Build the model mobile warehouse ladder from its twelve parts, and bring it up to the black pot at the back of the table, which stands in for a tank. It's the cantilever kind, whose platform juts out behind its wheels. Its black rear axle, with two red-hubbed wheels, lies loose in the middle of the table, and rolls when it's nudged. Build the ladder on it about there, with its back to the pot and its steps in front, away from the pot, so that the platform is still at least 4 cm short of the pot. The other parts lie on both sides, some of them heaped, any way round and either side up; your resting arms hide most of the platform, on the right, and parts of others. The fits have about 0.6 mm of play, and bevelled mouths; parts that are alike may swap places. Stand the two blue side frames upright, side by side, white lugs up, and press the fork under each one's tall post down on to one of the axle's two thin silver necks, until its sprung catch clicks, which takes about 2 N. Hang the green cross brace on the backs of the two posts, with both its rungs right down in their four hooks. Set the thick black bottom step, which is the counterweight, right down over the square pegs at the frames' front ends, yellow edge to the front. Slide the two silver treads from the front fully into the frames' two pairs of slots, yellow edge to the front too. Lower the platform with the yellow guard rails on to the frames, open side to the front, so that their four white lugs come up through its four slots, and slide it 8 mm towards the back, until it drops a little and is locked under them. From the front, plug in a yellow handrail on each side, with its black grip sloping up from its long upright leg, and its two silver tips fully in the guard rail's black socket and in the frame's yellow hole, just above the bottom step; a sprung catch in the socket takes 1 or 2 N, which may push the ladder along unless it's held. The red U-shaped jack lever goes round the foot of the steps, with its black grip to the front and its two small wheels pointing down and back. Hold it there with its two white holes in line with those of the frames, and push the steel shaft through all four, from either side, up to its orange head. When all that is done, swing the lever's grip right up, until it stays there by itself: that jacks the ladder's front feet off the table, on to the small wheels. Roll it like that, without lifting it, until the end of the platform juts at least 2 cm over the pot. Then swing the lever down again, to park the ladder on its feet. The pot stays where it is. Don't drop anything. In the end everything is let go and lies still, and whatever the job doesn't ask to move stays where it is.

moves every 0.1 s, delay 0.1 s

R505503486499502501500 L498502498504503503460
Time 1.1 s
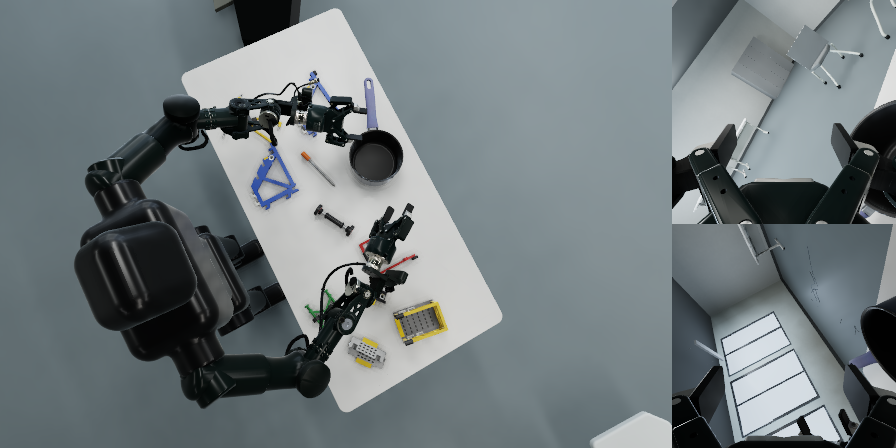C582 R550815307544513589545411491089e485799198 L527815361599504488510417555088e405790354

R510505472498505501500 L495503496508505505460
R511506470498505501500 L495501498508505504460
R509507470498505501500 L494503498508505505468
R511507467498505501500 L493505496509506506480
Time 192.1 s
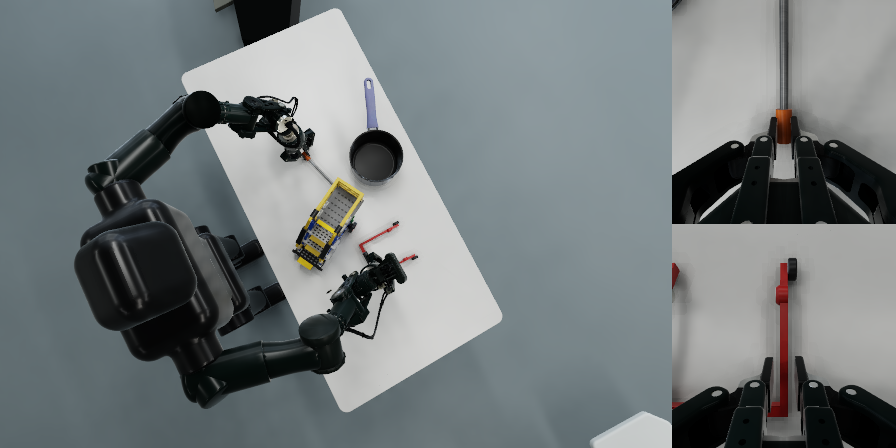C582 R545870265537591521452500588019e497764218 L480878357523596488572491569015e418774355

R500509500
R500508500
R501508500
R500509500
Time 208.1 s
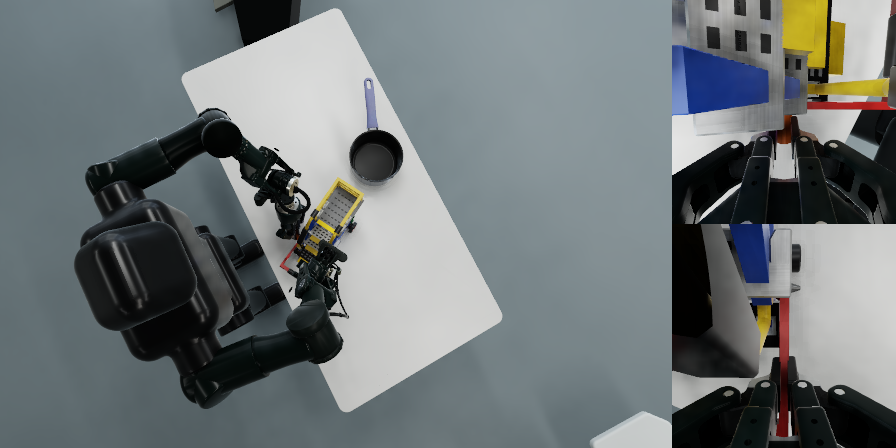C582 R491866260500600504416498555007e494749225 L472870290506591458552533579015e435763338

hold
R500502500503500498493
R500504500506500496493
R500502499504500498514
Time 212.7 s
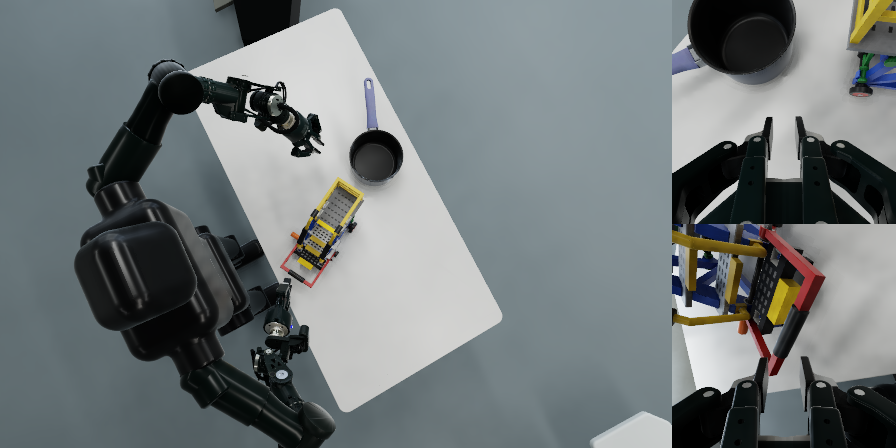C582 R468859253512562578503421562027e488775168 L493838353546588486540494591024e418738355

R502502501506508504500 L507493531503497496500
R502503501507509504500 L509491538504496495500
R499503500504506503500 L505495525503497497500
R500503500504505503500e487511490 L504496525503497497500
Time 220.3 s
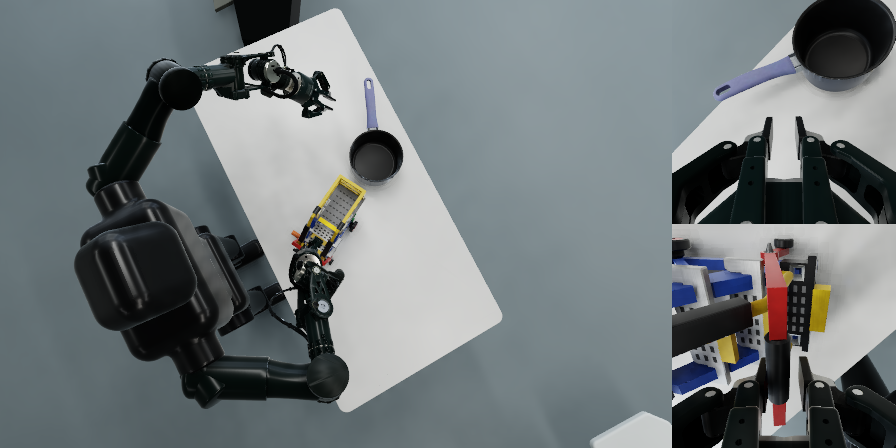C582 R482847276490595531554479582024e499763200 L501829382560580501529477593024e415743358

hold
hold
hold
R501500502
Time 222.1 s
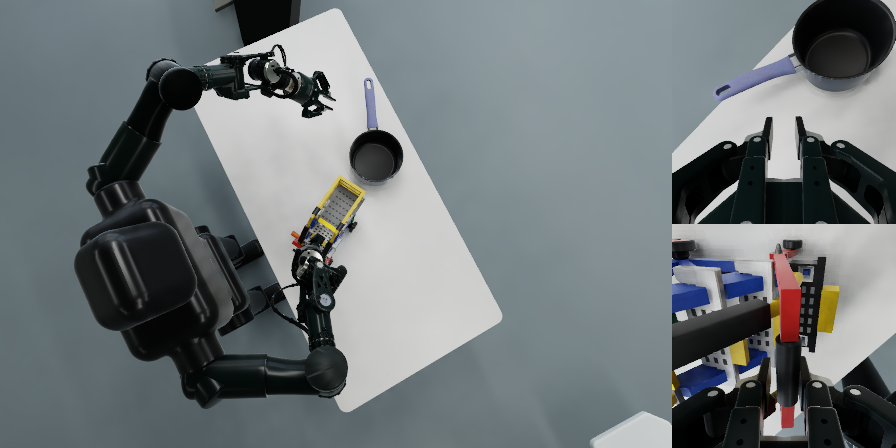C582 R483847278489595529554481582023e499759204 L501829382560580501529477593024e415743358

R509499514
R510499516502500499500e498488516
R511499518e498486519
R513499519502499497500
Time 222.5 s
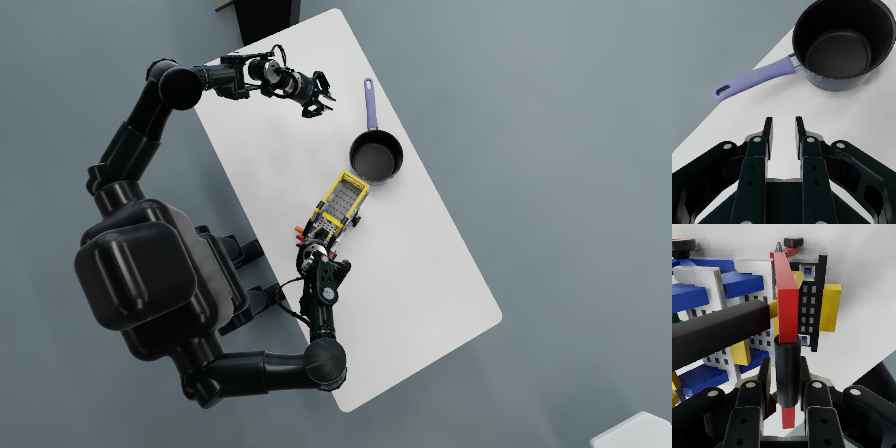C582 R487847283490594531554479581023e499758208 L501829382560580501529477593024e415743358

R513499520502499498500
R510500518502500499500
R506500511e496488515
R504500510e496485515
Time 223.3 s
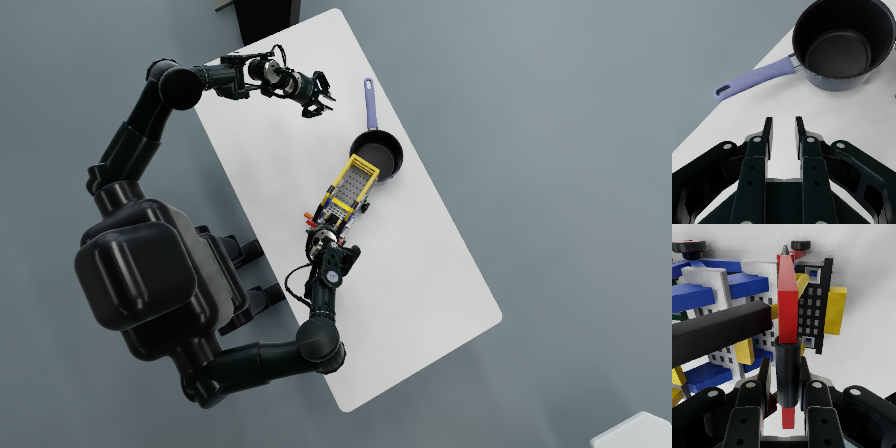C582 R494846294493593535554474580023e497753218 L501829382560580501529477593024e415743358

R503500507e495490513
R504499505
R504499506501499499500
R503500506
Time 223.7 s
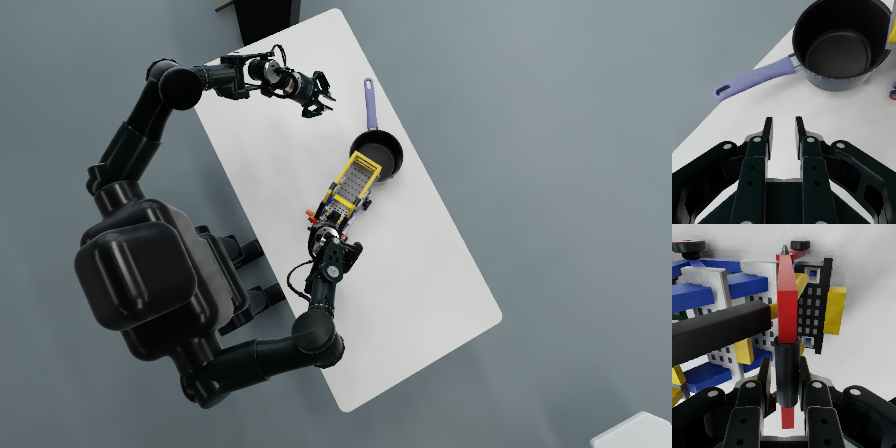C582 R495846296493593535553474580023e496751222 L501829382560580501529477593024e415743358

R502501505e496494509
R500501502e497493507
hold
hold
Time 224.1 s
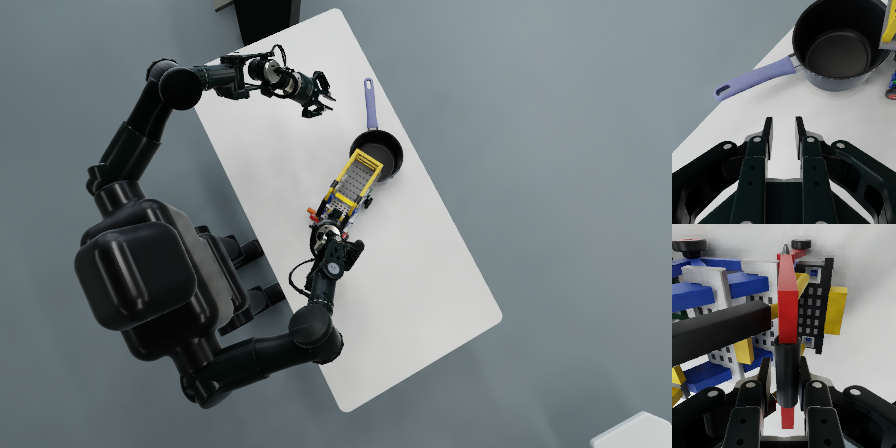C582 R496846297493593535553473580023e495750224 L501829382560580501529477593024e415743358

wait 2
R500500500501500499500
hold
R500500499500500499495
R500500499500500499495
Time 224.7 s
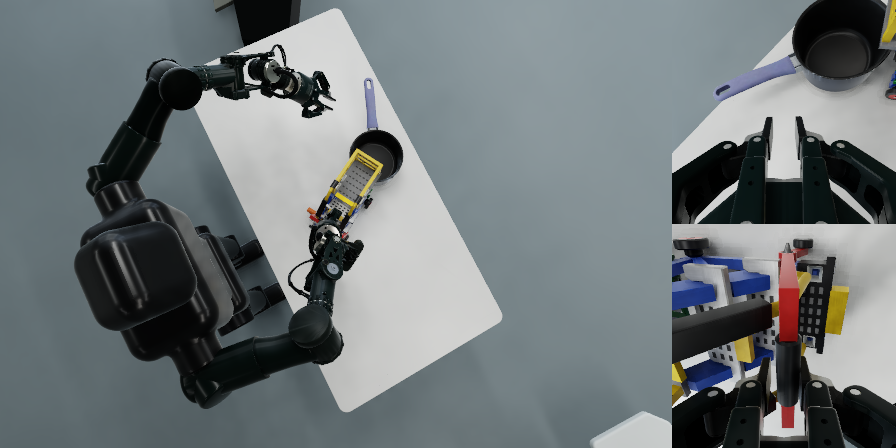C582 R496846297494593536553472580022e495750224 L501829382560580501529477593024e415743358

R500500500500499500490
R500500500501500500490
R501500500501500500492
R500500500500500500495
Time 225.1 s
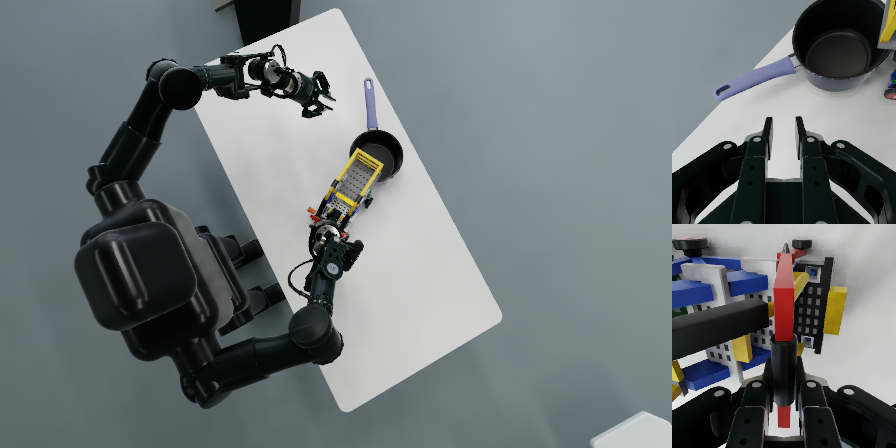C582 R496846297494593536552472581017e495750224 L501829382560580501529477593024e415743358

R500500500500500500495
R498501496504500497505
R495503492509500494500
R493504489511500494500
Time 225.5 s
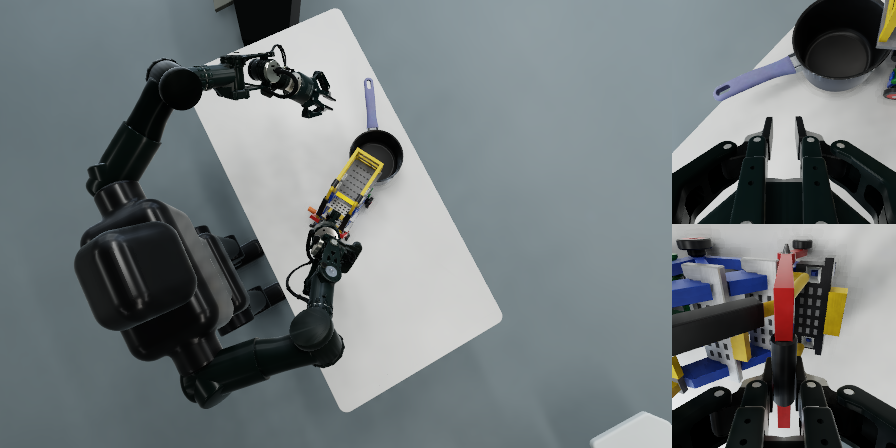C582 R495847297497591541551466579017e495750221 L501829382560580501529477593024e415743358

R492505488510500494500e505501480
R492507487510500494500e504504483
R492509487510500494500
R491511487510500494500
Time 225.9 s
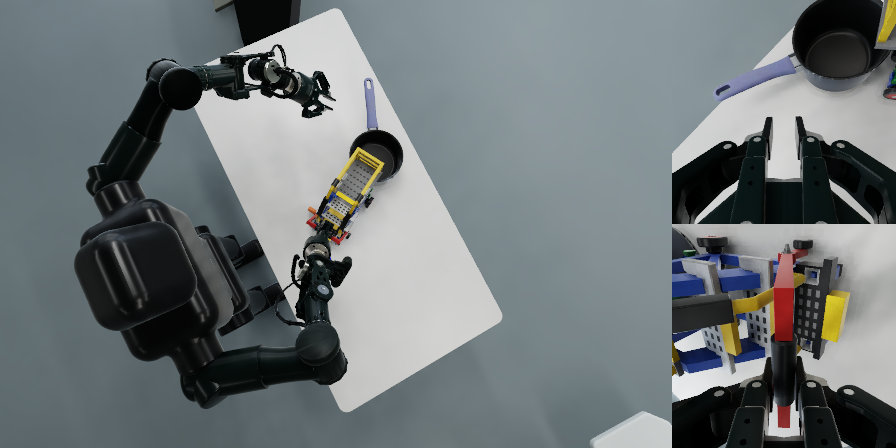C582 R493848293506583555546448572017e498751214 L501829382560580501529477593024e415743358

R491513486509500494500
R491515486509501495500
R491517486509501495500
R491519486508501495500
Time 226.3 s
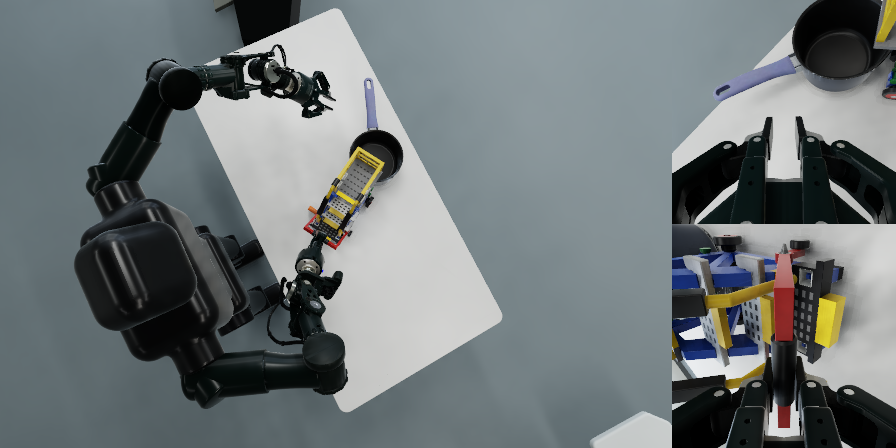C582 R492851290514573567541434563017e499757208 L501829382560580501529477593024e415743358

R491520487508500495500
R492520488509500495500
R493520490509501495500e493539481
R495515492504501498500e494530481
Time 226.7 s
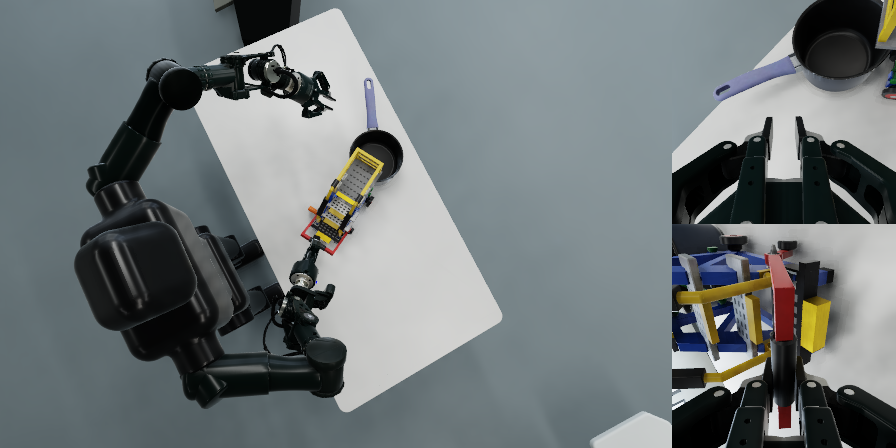C582 R489856287521560577533422552017e499769205 L501829382560580501529477593024e415743358

R496513493504501499500
R498510495506500497500
R497510496506501497500
R497508497503501498500e491520484
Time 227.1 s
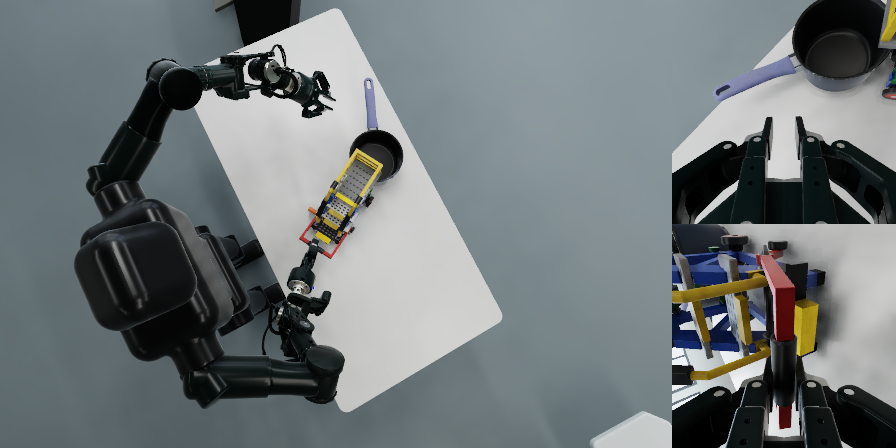C582 R488861285524552582529416545017e496779199 L501829382560580501529477593024e415743358

R497508497503500498500e489521481
R499509495504501498500
R499510495505501497500
R497509497505500498500
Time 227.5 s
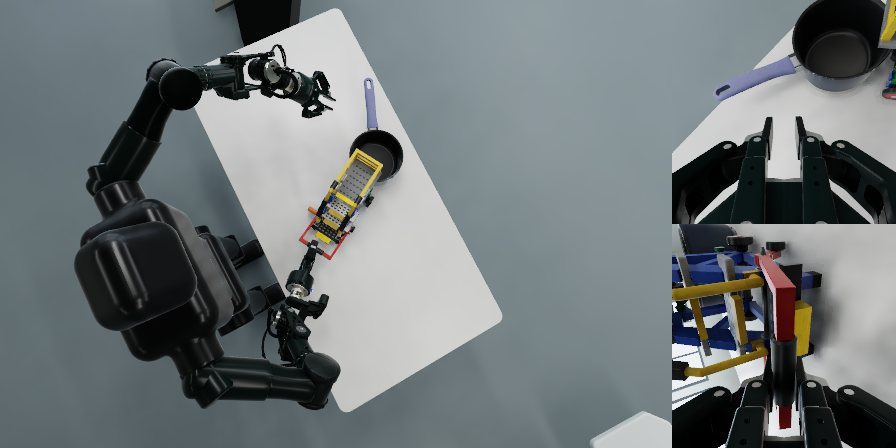C582 R488863284527544586524411539017e492787194 L501829382560580501529477593024e415743358

R497507497e491513490
R498505498e494508490
R499503497
R499502498
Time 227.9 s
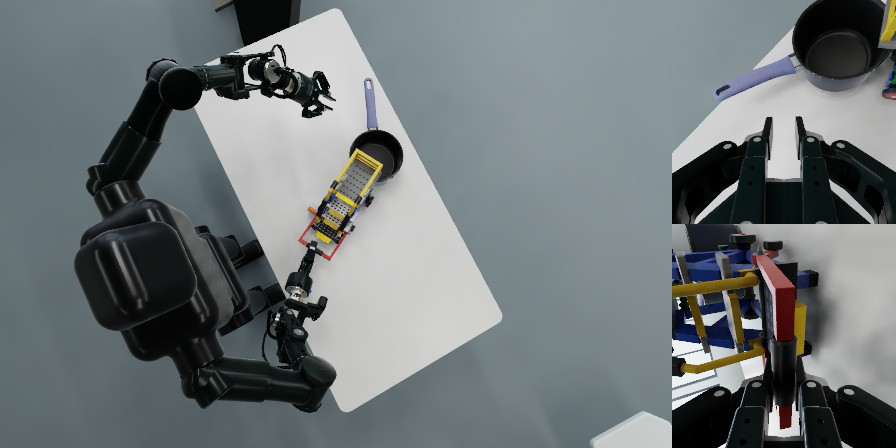C582 R487865284527541587523409535017e490792192 L501829382560580501529477593024e415743358

R499502498
R499502499
R499502499
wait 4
R500500500500500500514
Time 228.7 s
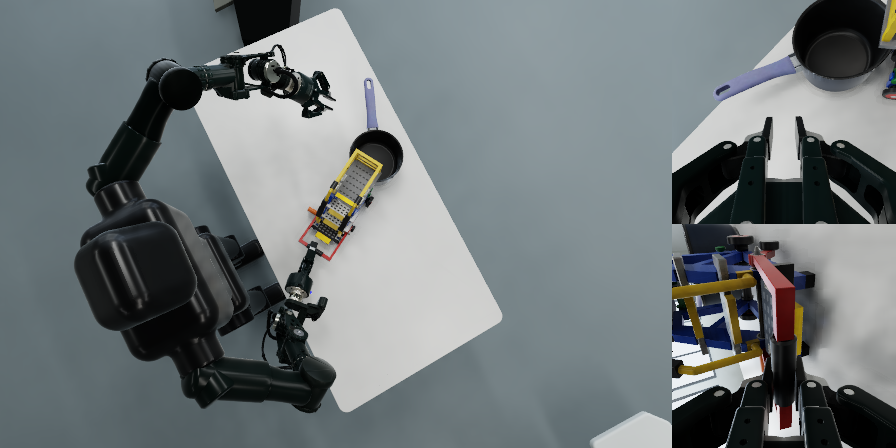C582 R487865283527541587523410536017e489792191 L501829382560580501529477593024e415743358

R500500500500500500513
R500499501500500499509
hold
hold
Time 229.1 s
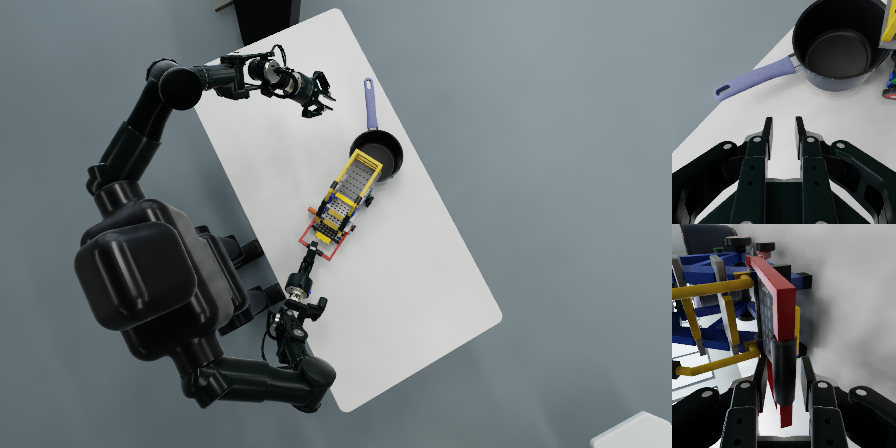C582 R487866283527542587523410536029e489792191 L501829382560580501529477593024e415743358

R499498501
hold
R498494494
R497490486
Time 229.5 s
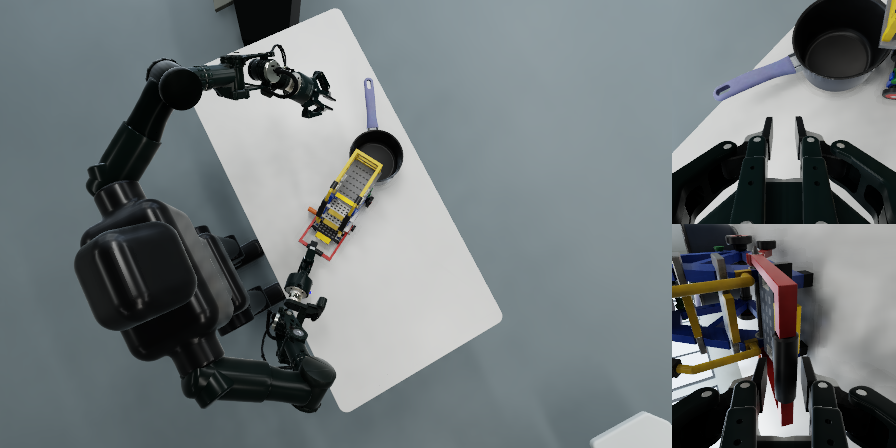C582 R487865283527542587523410536029e489791190 L501829382560580501529477593024e415743358

R497488482
R498487483e494495472
R498485486e492495470
R500486484
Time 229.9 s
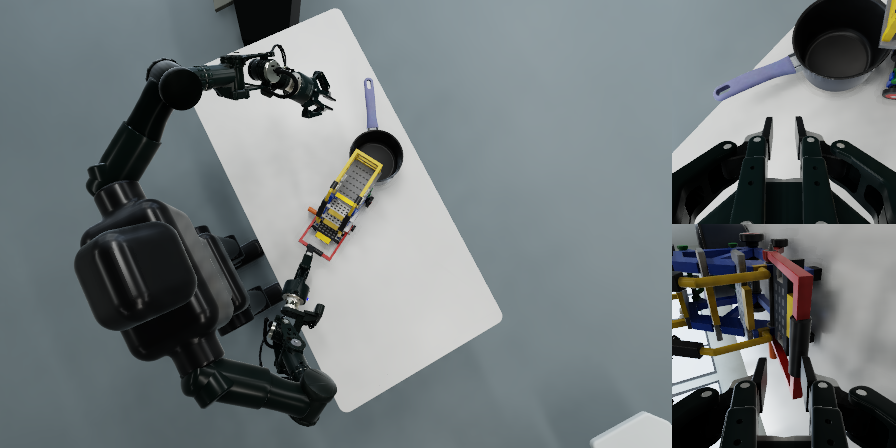C582 R485859277526541587522409536029e489788184 L501829382560580501529477593024e415743358

R499483489
R500481492
R500488495e495496485
R501496498e494502489
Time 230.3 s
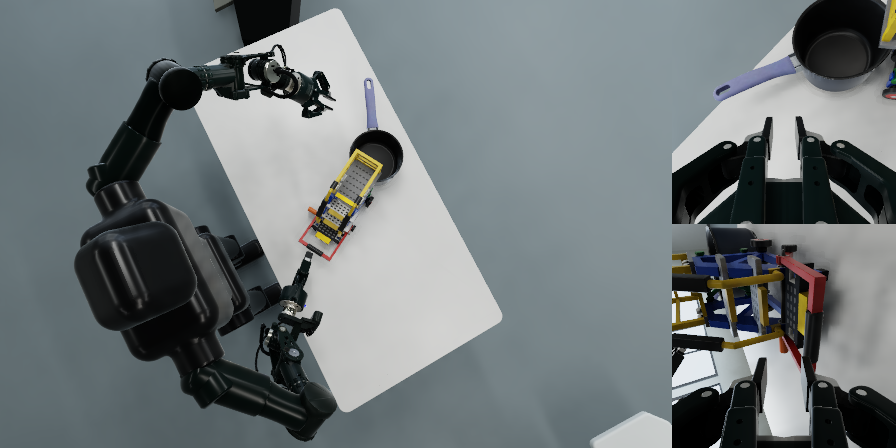C582 R484853274527541587523409536029e489785177 L501829382560580501529477593024e415743358

R501502497
hold
hold
hold
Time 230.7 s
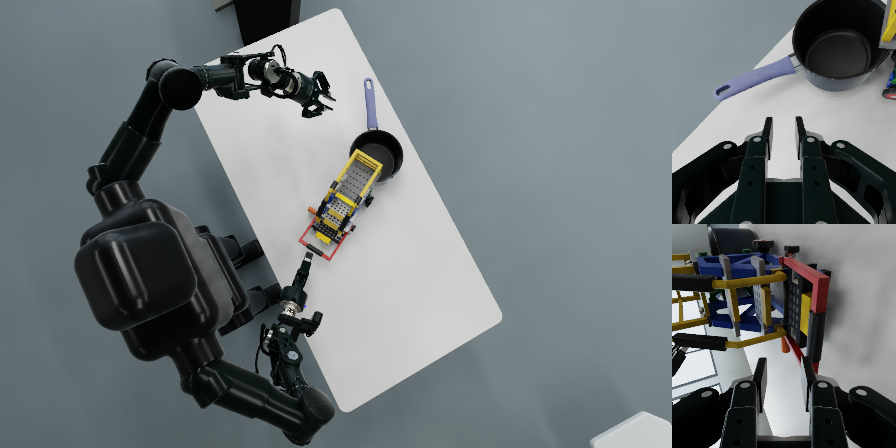C582 R484853273527541587523409536029e487785175 L501829382560580501529477593024e415743358

hold
hold
hold
hold
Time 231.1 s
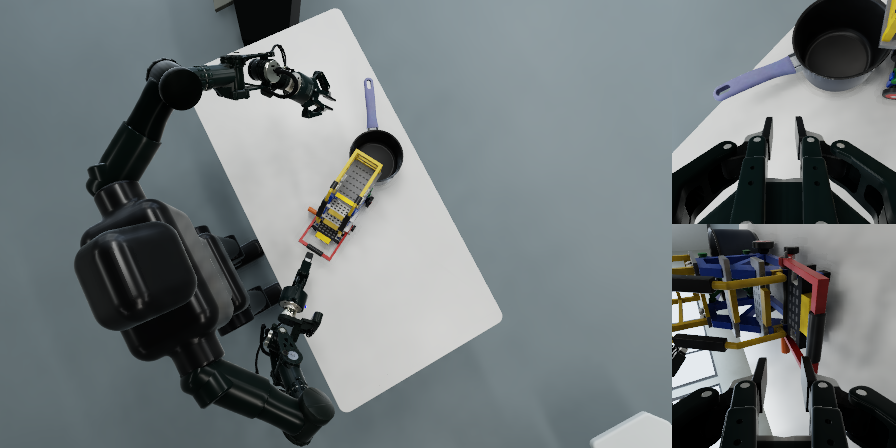C582 R484853273527541587523410536029e487785175 L501829382560580501529477593024e415743358

hold
hold
hold
hold
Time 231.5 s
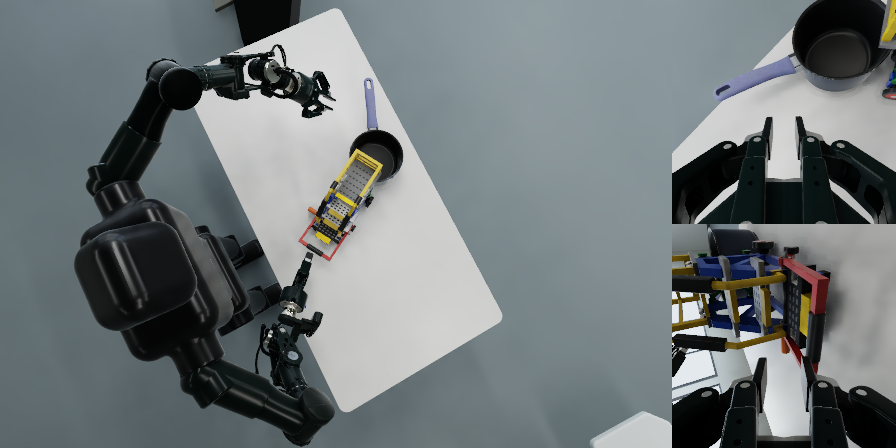C582 R484853273527541587523410536029e487785175 L501829382560580501529477593024e415743358

hold
hold
hold
hold
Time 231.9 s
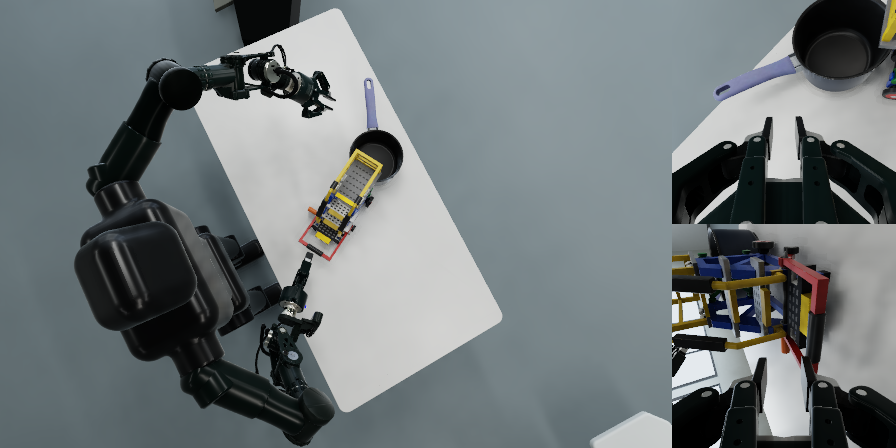C582 R484853273527541587523410536029e487785175 L501829382560580501529477593024e415743358

done
